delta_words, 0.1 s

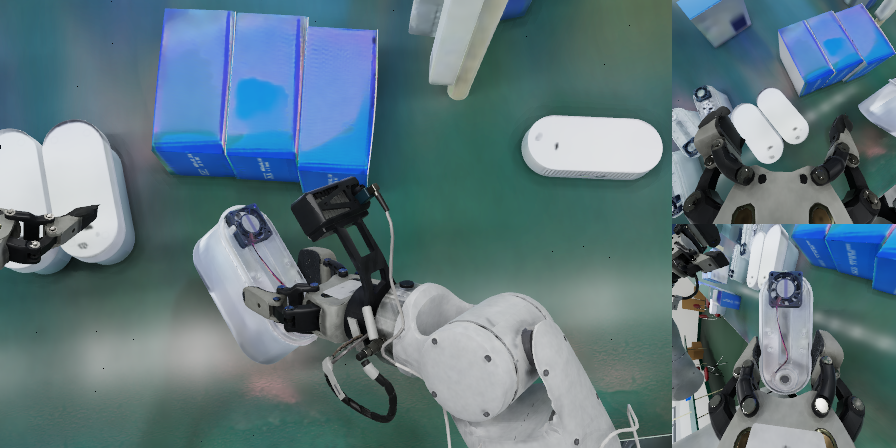R -60 748 95, -76 57 31, 65 64 42, 70. L -295 715 194, 34 60 72, 90 0 -43, 120. Camera 913, 0 98 20, 100 0 0

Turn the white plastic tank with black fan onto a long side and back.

R left 2 down 9 near 2 tipaway 5 ccw 2 tipright 8 close 41
